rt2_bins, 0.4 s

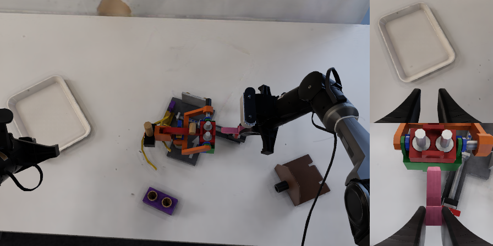R 343 -127 128, 1 51 -86, 100 1 2, 14. L 228 331 247, 58 12 -81, 17 -99 -3, 17. Camera -1 -14 873, 43 4 -90, 6 -100 -2

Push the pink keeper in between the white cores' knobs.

0 128 128 128 128 128 128 255 128 128 128 128 128 128 212
